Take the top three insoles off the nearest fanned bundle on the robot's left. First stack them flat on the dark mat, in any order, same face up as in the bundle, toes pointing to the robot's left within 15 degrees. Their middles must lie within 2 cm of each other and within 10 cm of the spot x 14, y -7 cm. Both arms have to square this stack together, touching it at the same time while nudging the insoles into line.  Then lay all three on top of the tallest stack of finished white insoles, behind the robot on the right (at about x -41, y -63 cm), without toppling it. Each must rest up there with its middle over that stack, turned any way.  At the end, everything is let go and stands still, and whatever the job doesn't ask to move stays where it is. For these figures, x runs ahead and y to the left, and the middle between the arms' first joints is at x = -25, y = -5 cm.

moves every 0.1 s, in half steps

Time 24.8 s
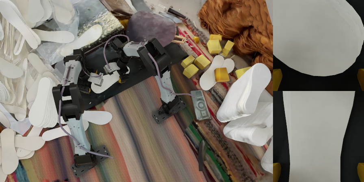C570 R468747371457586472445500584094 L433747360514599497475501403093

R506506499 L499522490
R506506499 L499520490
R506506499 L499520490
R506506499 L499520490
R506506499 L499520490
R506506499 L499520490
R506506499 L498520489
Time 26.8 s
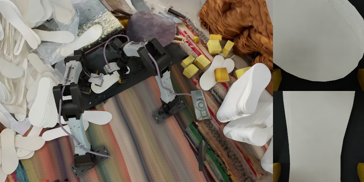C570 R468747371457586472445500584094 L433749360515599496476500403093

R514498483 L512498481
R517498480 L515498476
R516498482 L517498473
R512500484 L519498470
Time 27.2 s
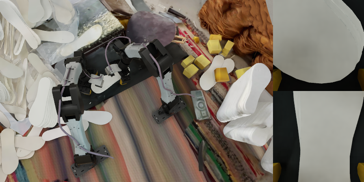C570 R470747368457586471445501584094 L433749359515599498477501403093

R510500488 L519498470
R511500486 L522496469
R511500486 L524496470
R510498488 L526496471
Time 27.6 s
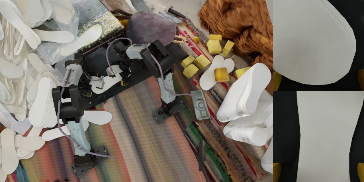C570 R471747366457586472445500584094 L435749356515599498478501402093

R506498490 L524496473
R505498492 L523496475
R504498493 L518496479
R503500495 L516496482
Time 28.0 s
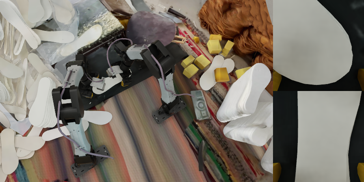C570 R472747366457586471445501584094 L436749354515599498479501402093

R499502502 L511494490
R494506506 L507490497
R491506511 L506470502503504502500
R489508514 L505450510511504502500
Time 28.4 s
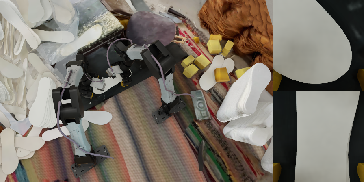C570 R472747366457586471445501584094 L436749353515599497479500402093

R488510516 L505422518519504503500
R488510516 L504394524527504506500
R491510513 L503384525530504505500
R492510512 L496384502520492499500
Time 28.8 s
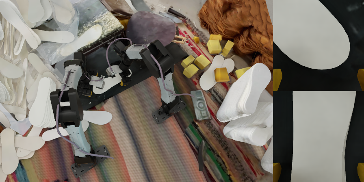C570 R471747366456585471445501584094 L436741355515599502479505402093

R494510513 L491394477506480494500
R494510513 L489400465500472488500
R495510511505500496500 L479398465500466486500
R495510511503500495500 L478400460502464485500
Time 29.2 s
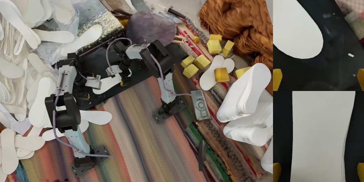C570 R471747366456585471445501584094 L433733346520598495493497400093

R496510509503500495500 L479406455504462486500
R495510511503500495500 L484422451510466492500
R495510511503500495500 L490442446510472495500
R495510511503500495500 L492456452509480496500
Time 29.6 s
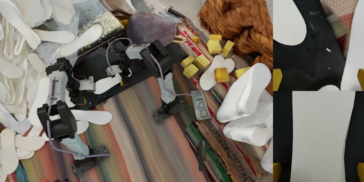C570 R471747366456585471445501584094 L429727336525597497510494401093

R495510511503500495500 L494460465510484499500
R495510511503500495500 L495464478512488500500
R495510511505500496500 L496464483513490501500
R495510511505500496500 L494464487513492501500
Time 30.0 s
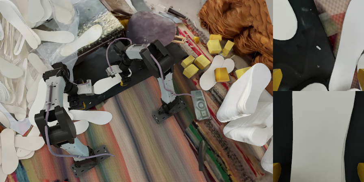C570 R471747366456585471445501584094 L428727330526597498517493402093

R496510509503500495500 L496464488512492503500
R498510511503500495500 L495466490512494503500
R498510511503500495500 L496468491512494503500
R496510509503500495500 L495468490512494503500
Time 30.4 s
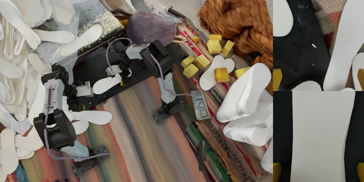C570 R471747366456585471445501584094 L427727328526597498520493402093

R495510511503500495500 L495468492512496503500
R495510511503500495500 L497466498514498504500
R495510511503500495500 L498466503514498504500
R495510511503500495500 L500466504512500503500
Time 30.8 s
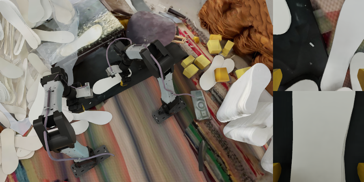C570 R471747366456585471445501584094 L426726326526597499522493403093

R495510511503500495500 L500468504512500503500
R495510511505500496500 L498468506512500503500
R495510511503500495500 L498468506512500503500
R496510509503500495500 L500468504512500503500
R495510511503500495500 L500468504512500503500
R495510511503500495500 L500468504512500503500
R495510511505500496500 L500468504512500503500
R495510511505500496500 L500468504512500503500
R496510509503500495500 L500472504511500502500
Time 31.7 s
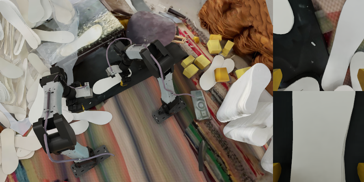C570 R471747366456585471445501584094 L426724327525597502522497402093

R498510511503500495500 L498484503507500500500
R498510511503500495500 L499494502
R496510509503500495500 L501496503
R495510511503500495500 L501496503
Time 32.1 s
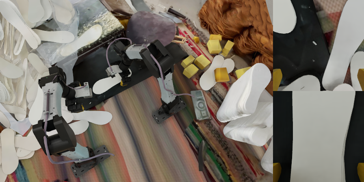C570 R471747366456585471445501584094 L426723327525597504522498403093

R495510511503500495500
R495510511503500495500
R495510511503500495500
R495510511503500495500
R495510511503500495500
R495510511503500495500
R495510511503500495500
R495510511503500495500
R495510511503500495495
R495510511503500495495
R496510509503500495490
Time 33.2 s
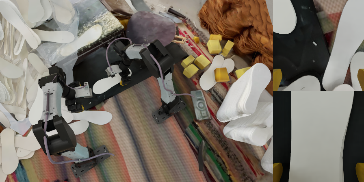C570 R470747367456585471445500584088 L426723327525597504522499402093

R497510508503500495490
R501508506503500495490
R502508504503500495490
R503508502502500494490
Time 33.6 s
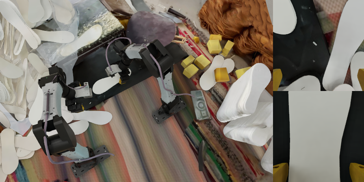C570 R470747368456585472446499584073 L426722327525597504522499402093

R502508501502498494490
R503508499500498496490
R502508501500498496490
R503508499500498496490
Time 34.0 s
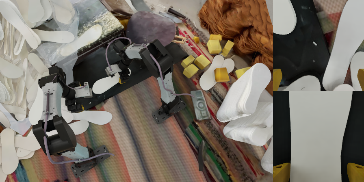C570 R470747368456585472446499584068 L426722327525597504522499402093

R503508499500498496490
R503508499500498496495
R503508499500498496495
R503508499500498496495
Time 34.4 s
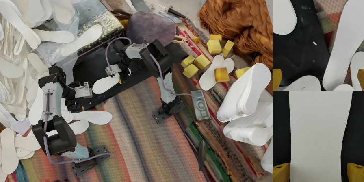C570 R470747368456585472446499584068 L426722327525597505522499402093

R504508500500498496505
R503508499
R503508499
R498488506506498499500
R494466510511498505500
R486432517519500512500
R480396523528500520500
R497368534522514521500
R511352538512530522500
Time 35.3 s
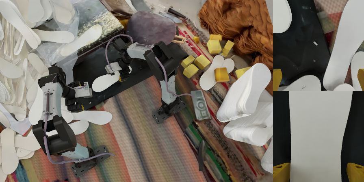C570 R471738369455587479448494585068 L426722327525597505522499402094

R525352539503540521500
R531352548500548522500
R531350548498550522500
R527344551499550523500
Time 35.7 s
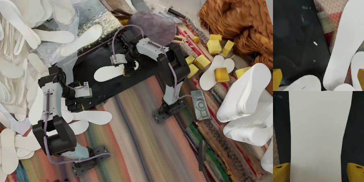C570 R480724373452586486471499596068 L426722327525597505522499402094

R527338551503550525500
R531338548504550527500
R541342543504550527500
R548348540504550527500
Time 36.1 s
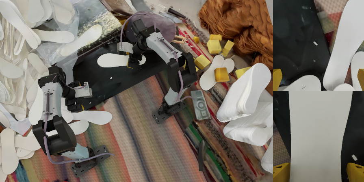C570 R489709378448585496499504600068 L426722327525597505522499402094

R557354537509550527500
R564358534516548527500
R574362529522548526500
R582366524525546523500
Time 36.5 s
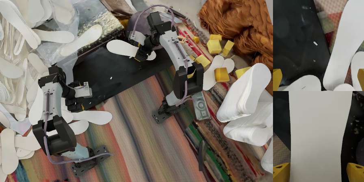C570 R503696383446583512528504596068 L426722327525597505522499402094

R578378519525542521500
R571388515523536520500
R562398511524530518500
R562400511525528516500
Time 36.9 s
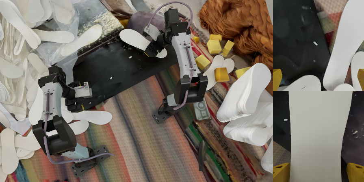C570 R517688385448581526549503587068 L426722327525597505522499402094

R563398509525528516500
R559398507526526514500
R561398506529526514500
R563398505530528512500
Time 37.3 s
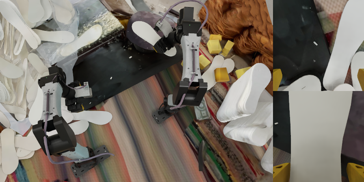C570 R530682387452579537565503576068 L426722327525597505522499402094

R561400506528526511500
R559400504528526511500
R562400504528526508500
R559404504528526508500
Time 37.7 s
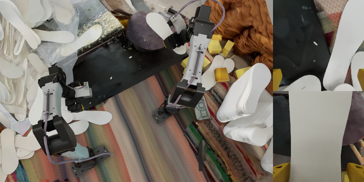C570 R542675388459577549578502563068 L426722327525597505522499402094

R561408506526526507500
R562412507525526506500
R559414504525526506500
R560414498526528505500
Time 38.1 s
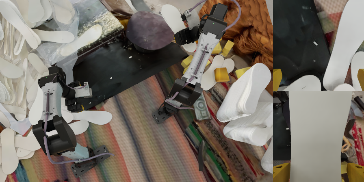C570 R555668389467575558588502548068 L426722327525597505522499402094

R562416492526530505500
R553422491524526503500
R551426483522526502500
R557428475522530502500
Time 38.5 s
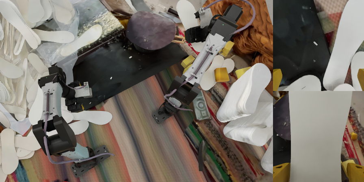C570 R567664387477573565595503530068 L426722327525597505522499402094

R547432475522526500500
R543436466521526497500
R546440458519528496500
R538440460519526493500
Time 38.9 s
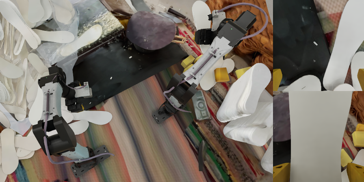C570 R578663382488573568599506511068 L426722327525597505522499402094

R534440451518526490500
R533442441518528487500
R532444440519526486500
R527448436517526485500
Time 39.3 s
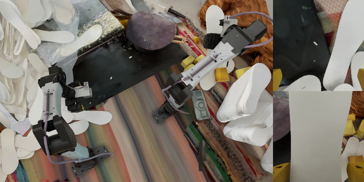C570 R586662374500573569600506493068 L426722327525597505522499402094

R527458432514526485500
R526464434513524487500
R525470435511522486500
R527474436511522486500
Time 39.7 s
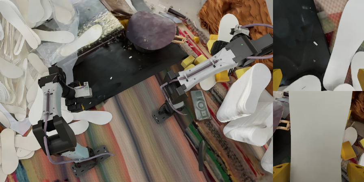C570 R595662362514573567596506473068 L426722327525597505522499402094

R523472441510520485500
R523472439510522485500
R523472441509522482500
R523472446508520484500
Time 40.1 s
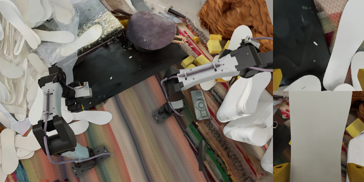C570 R603664351525574562590506456068 L426722327525597505522499402094

R507468467509510482500
R506466475507508481500
R507468478507506481500
R507470478506508483500
